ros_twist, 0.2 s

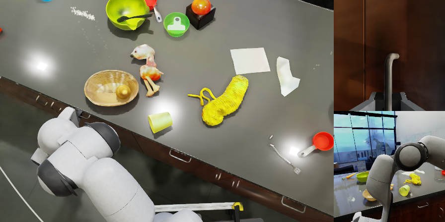R 524 364 -104, 82 -43 -37, 33 -17 93, 7. Camera 146 -22 1004, 31 -2 -95, -8 -100 0

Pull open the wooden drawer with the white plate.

twist: {linear: {x: -0.004, y: -0.005, z: 0.011}, angular: {x: 0.01, y: 0.00, z: 0.00}}
gripper: {position: 0.010}
